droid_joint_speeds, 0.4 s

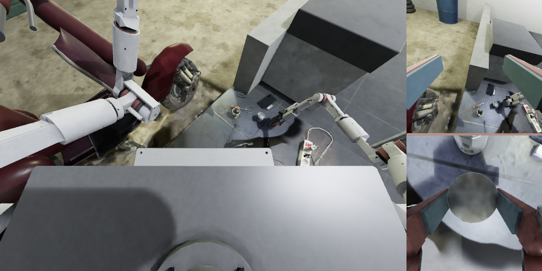R joints 140 -48 -148 -48 77 67 -62, 582 -513 63, 10 18 -98, 86 -51 0, 57. L joints -143 -114 124 -99 -6 90 -24, 721 -57 766, 70 -57 -44, -55 -82 18, 78. Torso joints 13. Base. Camera 117 1 947, 37 0 -93, 0 -100 0

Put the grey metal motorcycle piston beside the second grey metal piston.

[-0.05, -0.09, 0.08, 0.15, -0.06, -0.05, -0.10, 0.02, 0.00, 0.00, 0.00, 0.00, 0.00, 0.00, 0.00, 0.00, 0.000, 0.000, 0.000, 0.000]
